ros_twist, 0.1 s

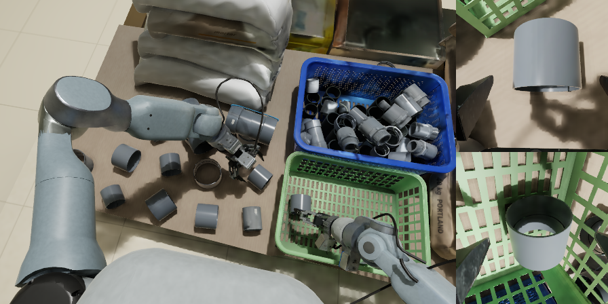R 314 -235 69, 37 41 -83, -9 91 41, 98. L 423 -43 67, -14 -58 -80, -85 49 -21, 96. Camera 107 -6 1026, 36 7 -93, 18 -98 0

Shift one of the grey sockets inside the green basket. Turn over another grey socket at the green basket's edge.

right_twist: {linear: {x: 0.041, y: 0.043, z: -0.082}, angular: {x: 0.00, y: 0.00, z: 0.00}}
right_gripper: {position: 0.097}
left_twist: {linear: {x: -0.008, y: -0.048, z: -0.074}, angular: {x: 0.03, y: -0.01, z: -0.01}}
left_gripper: {position: 0.096}
